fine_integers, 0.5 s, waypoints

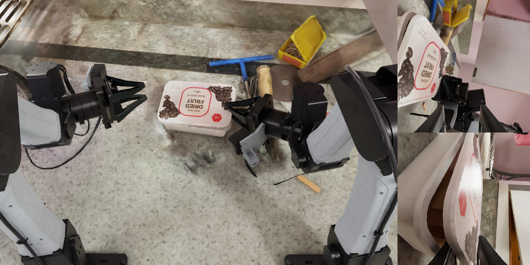R 336 -60 77, 50 82 -26, 15 22 97, 20. L 344 141 135, 39 -91 -12, 23 -4 97, 30. Camera -120 -10 730, 52 3 -85, 1 -100 -3
33618,-5978,7662,6269,21790,16744,1983,34374,14053,13500,16216,5012,1578,3020

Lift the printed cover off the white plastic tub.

33696,-6011,10681,6364,21672,17020,0,34358,14042,13524,16216,5012,1578,2978
